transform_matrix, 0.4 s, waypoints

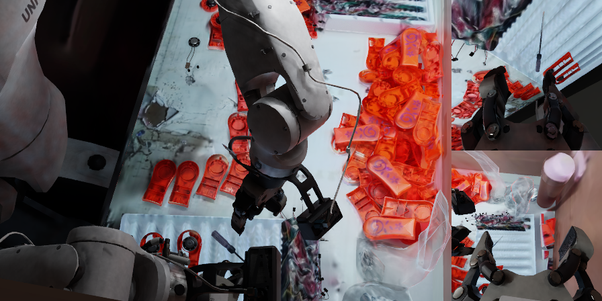R 460 -254 212, 81 11 -58, 13 -99 0, 120. L 412 -62 93, -14 -22 -97, -54 -80 26, 59. Camera 434 -432 953, -9 49 -87, 98 17 0
right matrix: 0.574 0.126 0.809 0.460 0.070 -0.992 0.105 -0.254 0.816 -0.004 -0.578 0.212; gripper: 0.120
left matrix: 0.829 -0.542 -0.138 0.412 -0.559 -0.800 -0.217 -0.062 0.007 0.257 -0.966 0.093; gripper: 0.059

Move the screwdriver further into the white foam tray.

left matrix: 0.831 -0.541 -0.133 0.414 -0.556 -0.802 -0.219 -0.050 0.012 0.256 -0.967 0.101; gripper: 0.060
